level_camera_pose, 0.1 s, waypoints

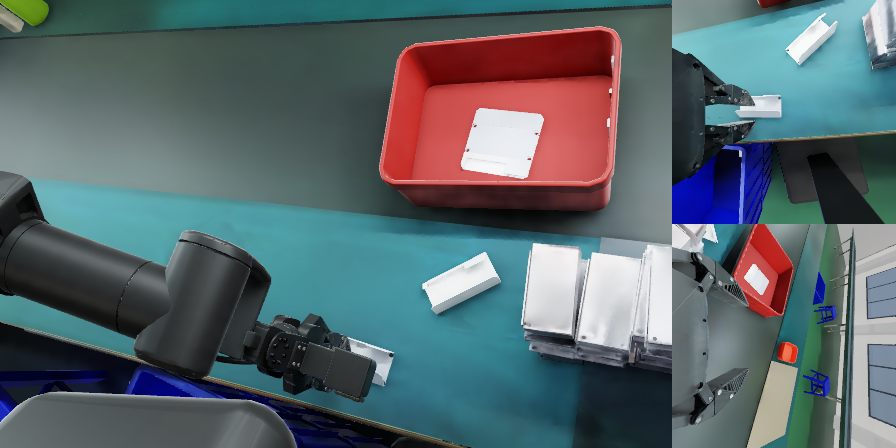R 173 647 314, -11 59 80, 99 1 13, 108. L -366 812 124, 0 100 1, -35 1 -94, 30. Camera 854, -39 85 35, 91 41 0
R543662329489559580599501513108 L408703281500600501465501406030

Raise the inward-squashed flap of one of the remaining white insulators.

L408709281500600500465500406030
